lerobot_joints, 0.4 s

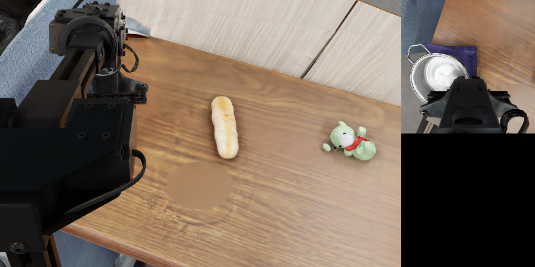R joints 25 12 12 6 62 -8, 299 158 78, -5 11 -99, 49 -87 -12, 10. Camera -2 -106 589, 52 23 -82, 40 -91 0
{"j1.pos": 24.8, "j2.pos": 11.8, "j3.pos": 12.3, "j4.pos": 5.9, "j5.pos": 62.2, "j6.pos": -7.8, "grip.pos": 19}

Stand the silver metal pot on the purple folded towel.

{"j1.pos": 25.8, "j2.pos": 13.5, "j3.pos": 10.7, "j4.pos": 5.8, "j5.pos": 62.4, "j6.pos": -5.3, "grip.pos": 0}
